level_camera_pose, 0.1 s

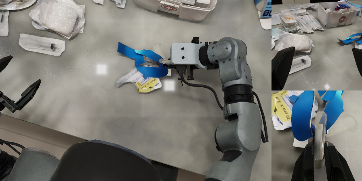R 84 681 130, -66 76 0, 0 1 100, 11. L -263 549 86, 62 25 75, 78 -5 -63, 82. Camera 714, -2 100 8, 100 2 0
R521670282434576500500501600011 L434637271562525575578495437082

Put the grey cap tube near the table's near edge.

R521669282434575500500501600000
